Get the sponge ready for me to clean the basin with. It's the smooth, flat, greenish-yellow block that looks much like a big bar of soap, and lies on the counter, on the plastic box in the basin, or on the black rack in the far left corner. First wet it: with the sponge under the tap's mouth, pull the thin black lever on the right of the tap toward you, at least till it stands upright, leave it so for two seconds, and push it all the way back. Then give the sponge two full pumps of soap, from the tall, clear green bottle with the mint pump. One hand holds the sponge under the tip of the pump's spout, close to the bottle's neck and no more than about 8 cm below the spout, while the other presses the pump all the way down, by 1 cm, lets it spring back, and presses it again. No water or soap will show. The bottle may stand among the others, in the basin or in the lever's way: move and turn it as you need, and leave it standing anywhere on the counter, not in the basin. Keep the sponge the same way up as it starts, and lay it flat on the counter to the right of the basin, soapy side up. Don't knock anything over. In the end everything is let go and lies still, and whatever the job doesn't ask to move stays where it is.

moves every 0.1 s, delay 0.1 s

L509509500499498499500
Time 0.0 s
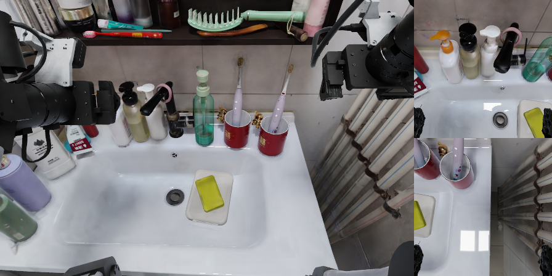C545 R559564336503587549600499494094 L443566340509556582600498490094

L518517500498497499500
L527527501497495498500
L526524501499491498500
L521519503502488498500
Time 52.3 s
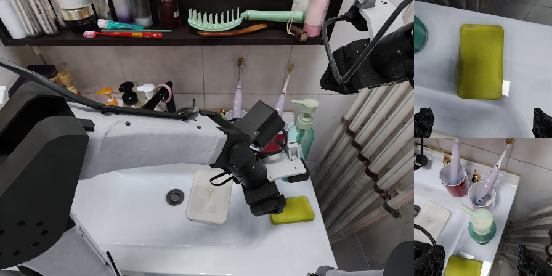C545 R554560342481576563596501528060 L533619321552585502509497400079

L496470500501503496500
L497472500502503496500
L498474500502503496500
L498475500502502496500
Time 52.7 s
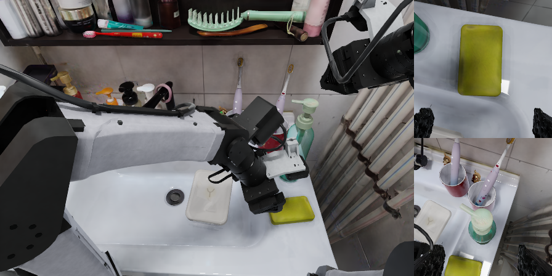C545 R554560342481576563596501528060 L532617321552585502509497400079

L499476501502502496500
L499476501502502496500
L500479501502502496500
L499487500501502497500
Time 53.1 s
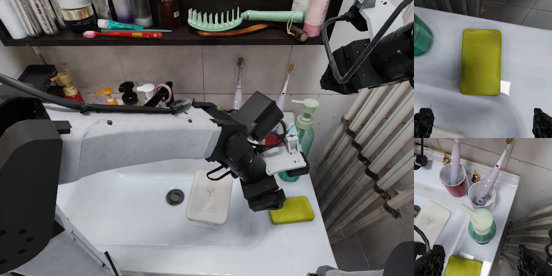C545 R554560342481576563596501528060 L532612321555583504508499400079

L499497499
L499502499
L500503499
L500502500
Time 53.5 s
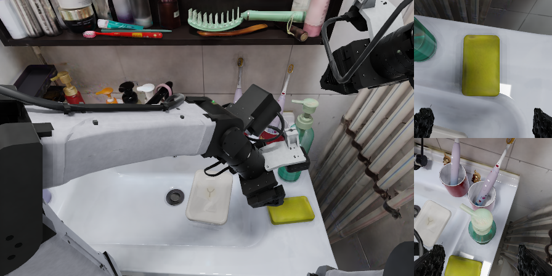C545 R554560342481576563596501528060 L532610321556583503506499400079

L500502501
L500502500
L500502501
hold
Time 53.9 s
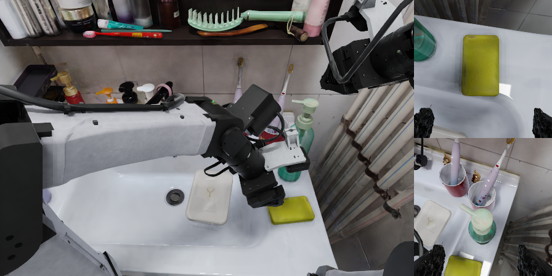C545 R554560342481576563596501528060 L532610321556583502506499400079

hold
hold
hold
hold
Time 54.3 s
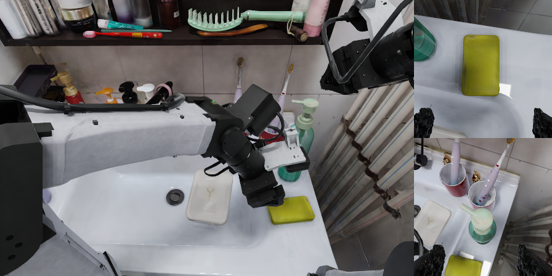C545 R554560342481576563596501528060 L532610321556583503506499400079

hold
hold
hold
hold
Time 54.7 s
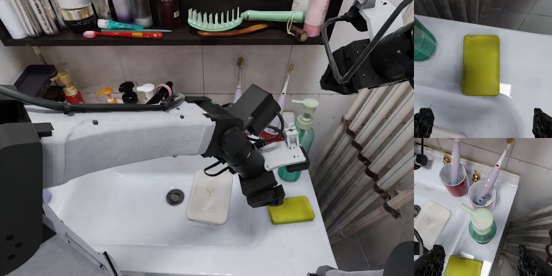C545 R554560342481576562596501528060 L532610321556583503506499400079

hold
hold
hold
hold
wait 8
done
